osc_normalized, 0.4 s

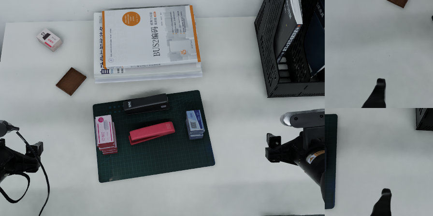R 201 -289 173, 60 2 -80, 6 -100 2, 73. L 198 277 176, 61 -7 -79, -11 -99 0, 75. Camera -3 -10 854, 38 -2 -93, -3 -100 0

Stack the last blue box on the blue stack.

[-0.001, -0.003, 0.007, 0.000, 0.000, 0.000, -0.45, 0.000, 0.000, 0.000, 0.000, 0.000, 0.000, -0.46]
